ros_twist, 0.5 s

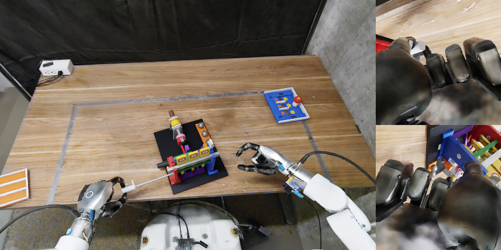R 369 -177 121, 6 90 -42, -98 14 16, 36, tips -20 -142 240, -19 -188 241, 3 -143 142, 23 -147 143, 40 -148 124. L 319 224 75, 32 -40 -86, 93 31 20, 14, tips -40 155 229, -41 178 229, -19 151 138, 1 153 133, 18 163 120. Camera 34 36 875, 55 -5 -83, -10 -100 0

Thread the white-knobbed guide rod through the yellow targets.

right_twist: {linear: {x: 0.000, y: 0.000, z: 0.000}, angular: {x: 0.00, y: 0.00, z: 0.00}}
right_gripper: {position: 0.038}
right_thumb: {thumb_x: 0.000, thumb_y: 0.000, thumb_z: 0.000}
right_index: {index_x: 0.000, index_y: 0.000, index_z: 0.000}
right_middle: {middle_x: 0.000, middle_y: 0.000, middle_z: 0.000}
right_ring: {ring_x: 0.000, ring_y: 0.000, ring_z: 0.000}
right_little: {little_x: 0.000, little_y: 0.000, little_z: 0.000}
left_twist: {linear: {x: 0.007, y: -0.023, z: 0.000}, angular: {x: 0.00, y: 0.00, z: 0.00}}
left_gripper: {position: 0.000}
left_thumb: {thumb_x: 0.000, thumb_y: 0.000, thumb_z: 0.000}
left_index: {index_x: 0.000, index_y: 0.000, index_z: 0.000}
left_middle: {middle_x: 0.000, middle_y: 0.000, middle_z: 0.000}
left_ring: {ring_x: 0.000, ring_y: 0.000, ring_z: 0.000}
left_little: {little_x: 0.000, little_y: 0.000, little_z: 0.000}
